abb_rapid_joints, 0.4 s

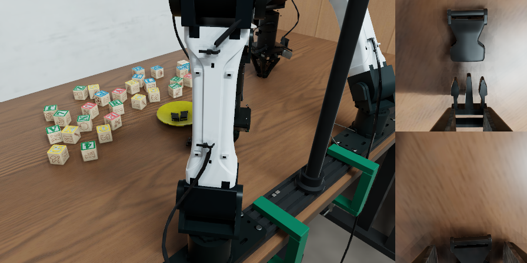R joints -15 127 92 -55 -1 92, 400 -358 13, 0 0 -100, -95 30 0, 38. L joints -51 95 52 -47 -1 0, 171 51 31, 0 0 -100, -76 -64 -1, 18. Camera -212 458 456, 62 -54 -56, -65 -76 0
T_ROB_R: MoveAbsJ [-14.5,127.2,91.9,-54.5,-1.4,91.7], vmax, fine, tool0;
T_ROB_R: g_MoveTo 38.3;
T_ROB_L: MoveAbsJ [-50.8,94.7,51.6,-46.8,-0.9,0.3], vmax, fine, tool0;
T_ROB_L: g_MoveTo 17.7;

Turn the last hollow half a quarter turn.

T_ROB_R: MoveAbsJ [-14.5,128.5,93.4,-56.3,-1.6,91.2], vmax, fine, tool0;
T_ROB_R: g_MoveTo 37.3;
T_ROB_L: MoveAbsJ [-50.6,97.4,49.4,-44.4,-0.7,1.6], vmax, fine, tool0;
T_ROB_L: g_MoveTo 0.0;
